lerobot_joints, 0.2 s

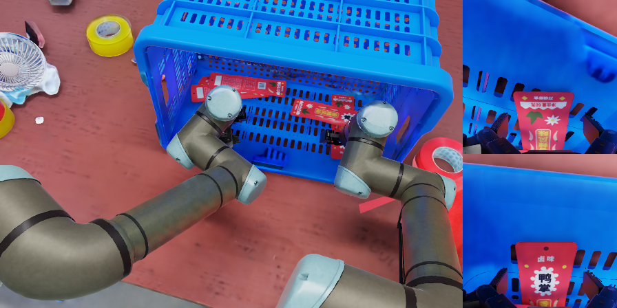R joints 83 -36 65 -143 -85 -12, 901 -259 41, 42 5 -91, -11 99 0, 88. L joints 62 -34 61 -137 -67 -48, 886 100 42, 46 20 -87, -41 91 0, 88. Camera 218 -114 965, 52 13 -84, 25 -97 0
{"right_j1.pos": 82.7, "right_j2.pos": -36.2, "right_j3.pos": 64.7, "right_j4.pos": -143.4, "right_j5.pos": -84.7, "right_j6.pos": -11.8, "right_grip.pos": 100, "left_j1.pos": 61.5, "left_j2.pos": -33.9, "left_j3.pos": 60.6, "left_j4.pos": -136.9, "left_j5.pos": -66.9, "left_j6.pos": -47.6, "left_grip.pos": 100}

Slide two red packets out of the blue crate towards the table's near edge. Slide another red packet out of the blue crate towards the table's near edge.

{"right_j1.pos": 82.8, "right_j2.pos": -34.8, "right_j3.pos": 64.0, "right_j4.pos": -144.2, "right_j5.pos": -84.7, "right_j6.pos": -11.7, "right_grip.pos": 100, "left_j1.pos": 61.7, "left_j2.pos": -32.5, "left_j3.pos": 60.0, "left_j4.pos": -137.9, "left_j5.pos": -67.0, "left_j6.pos": -47.4, "left_grip.pos": 100}
